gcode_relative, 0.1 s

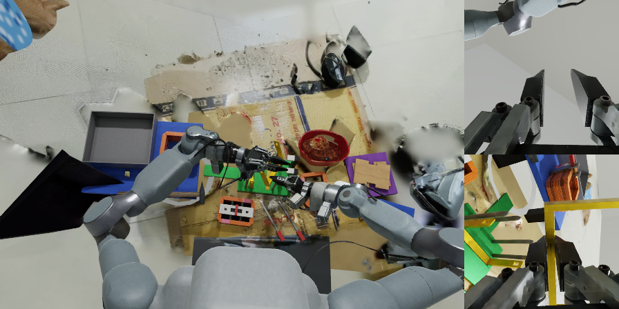R 421 -112 266, 35 85 -40, 29 31 90, 8. L 392 -123 507, -26 -94 22, 82 -34 -47, 25. Camera 71 31 1518, 33 1 -95, 6 -100 1

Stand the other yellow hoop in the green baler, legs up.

T1 G91 G1 X-0.3 Y-0.2 Z0.2 A0.0 B0.0 C0.0 S0.0
T2 G91 G1 X-0.4 Y2.2 Z-9.2 A3.7 B-3.9 C-2.3 S23.6
